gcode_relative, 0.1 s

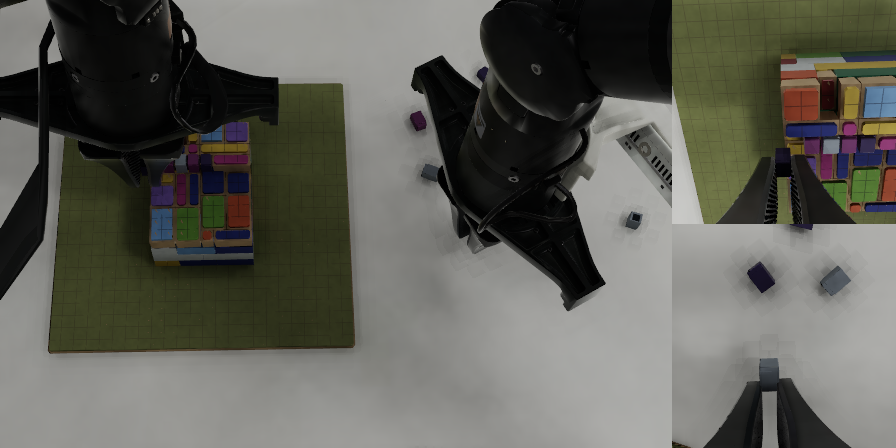R 257 -116 47, 1 2 -100, -88 -47 -1, 6. L 296 93 69, -3 0 -100, -1 -100 0, 6. Camera -22 14 680, 41 -6 -91, -4 -100 4

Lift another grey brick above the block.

T1 G91 G1 X0.0 Y0.0 Z0.0 A0.0 B0.0 C0.0 S1.2
T2 G91 G1 X0.2 Y0.0 Z-0.3 A0.0 B0.0 C0.0 S1.6
